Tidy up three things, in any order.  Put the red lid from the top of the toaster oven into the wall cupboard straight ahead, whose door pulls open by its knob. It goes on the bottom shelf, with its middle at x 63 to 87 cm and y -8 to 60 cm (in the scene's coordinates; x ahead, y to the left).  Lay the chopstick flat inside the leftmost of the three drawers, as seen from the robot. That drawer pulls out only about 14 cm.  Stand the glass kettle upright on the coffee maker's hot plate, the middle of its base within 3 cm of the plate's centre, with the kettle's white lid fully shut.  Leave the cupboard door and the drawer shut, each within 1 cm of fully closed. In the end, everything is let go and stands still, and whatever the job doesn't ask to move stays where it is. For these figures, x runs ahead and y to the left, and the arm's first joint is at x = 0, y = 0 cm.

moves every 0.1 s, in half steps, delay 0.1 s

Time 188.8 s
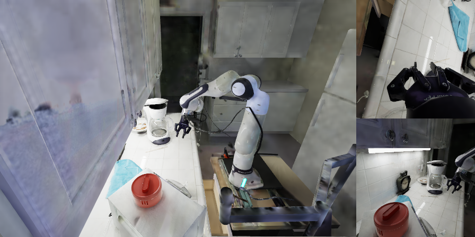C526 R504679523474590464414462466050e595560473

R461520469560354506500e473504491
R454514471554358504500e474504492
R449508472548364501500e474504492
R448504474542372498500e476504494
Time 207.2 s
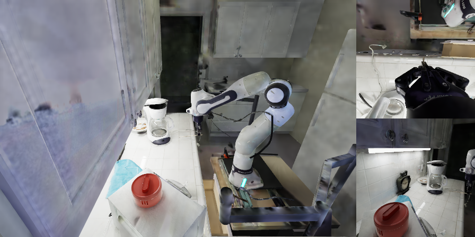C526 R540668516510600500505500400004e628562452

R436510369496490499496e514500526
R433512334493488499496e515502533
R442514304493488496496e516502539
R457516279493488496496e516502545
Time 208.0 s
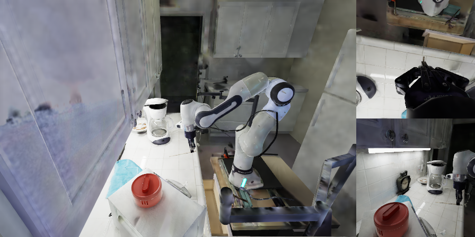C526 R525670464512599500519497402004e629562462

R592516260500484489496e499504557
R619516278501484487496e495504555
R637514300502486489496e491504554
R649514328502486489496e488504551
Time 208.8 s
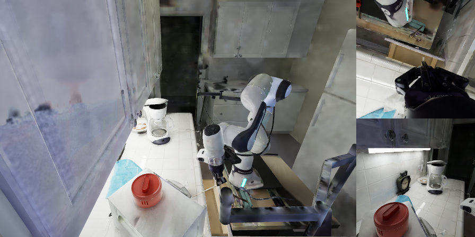C526 R557674404520598506536499407004e625562475

R602508458504496493496e488504527
R573506478503498494496e494502521
R545504493e496502516
R528502502
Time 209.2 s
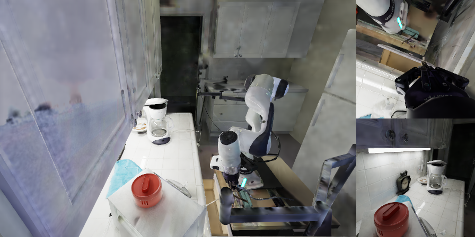C526 R570675396521597509539500408004e623562478

R519502506
R517502505
R517502505
R517502505
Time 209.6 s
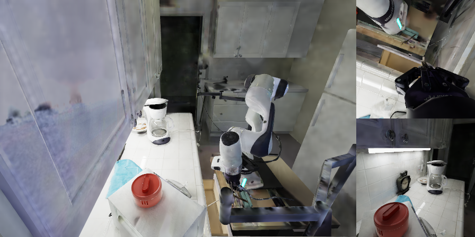C526 R571675396521597510539501408004e623562478

R514502505
R510500504
R504498504
R502496504
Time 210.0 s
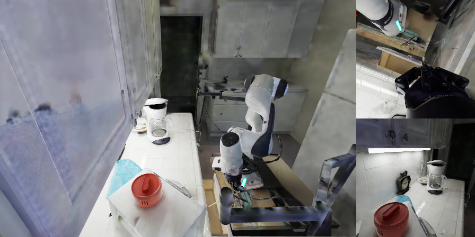C526 R573675396523597510539500408004e623562478

R500496503
R499496501
hold
hold
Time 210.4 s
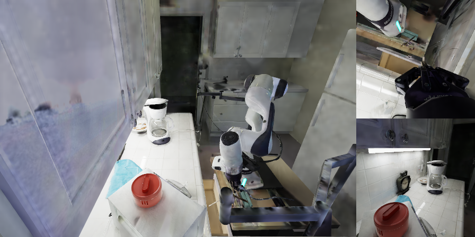C526 R573675396523597509538499408004e623562479

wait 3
R503530500505500491496
R506560500508500483496
R508584500512500476496
R500602494509498476496
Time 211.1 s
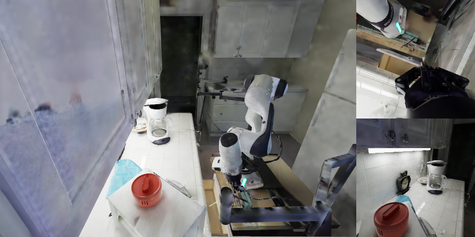C526 R575678398526596511537500407004e621562477

R492614488506496481496
R487608485504496484496
R478608485501496493496
R468606484499498499496
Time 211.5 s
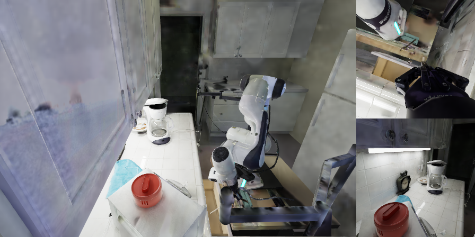C526 R575691399535593515537501407004e611559466

R468592484
R449582485493502510496
R430574487491504519496
R433556490491504519496
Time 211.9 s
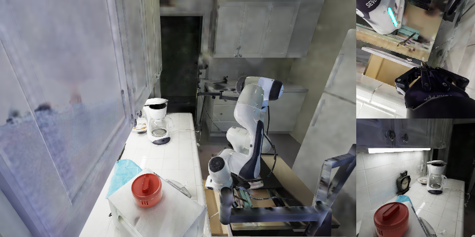C526 R571703397533593513535501406004e603559457

R422552496491504524496
R411550499490504529496
R424544500492504526496
R435558502494508527496
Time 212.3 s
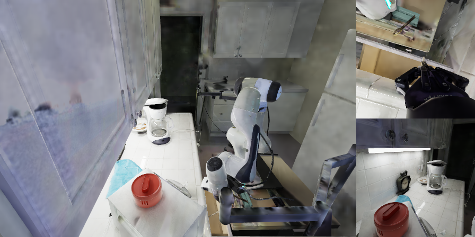C526 R562709395523597507532499405004e599560453

R445572501494510530496
R459586500493512531496
R470596502494512530496
R483598501495510523496
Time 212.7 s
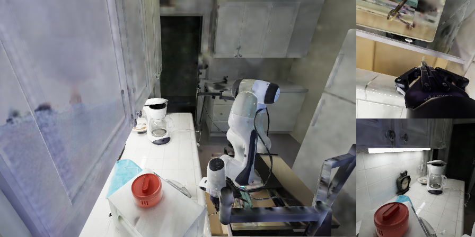C526 R554717395509600502526500403004e595561448

R489596498496506519496
R494572495498502511496
R496566493499500507496
R495558490
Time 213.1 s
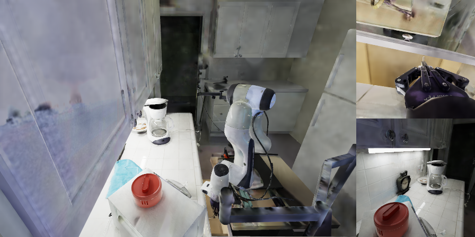C526 R553727397501600501521500402004e587564439

R492554488
R492544488
R492542488
R492538488497496503496
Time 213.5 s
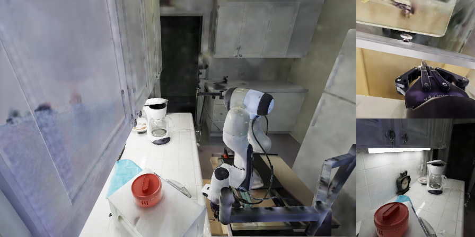C526 R553733397500600501520501402004e582568433

R492536488496496504496
R495536487497496503496
R497536489
R497536489
